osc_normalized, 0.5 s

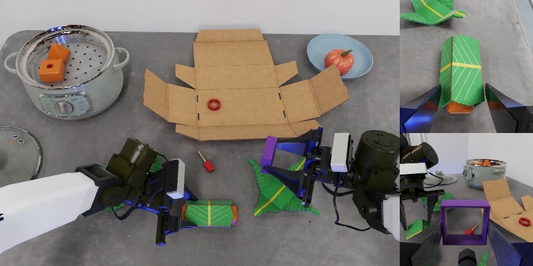R 322 -140 150, 34 93 -14, 94 -34 0, 53. L 250 16 48, -1 -71 -70, -100 3 -1, 51. Camera 1 9 689, 57 -1 -82, -1 -100 1

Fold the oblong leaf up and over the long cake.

[0.000, 0.000, 0.000, 0.000, 0.000, 0.000, 0.73, 0.002, -0.005, -0.035, 0.003, 0.003, -0.003, -0.14]
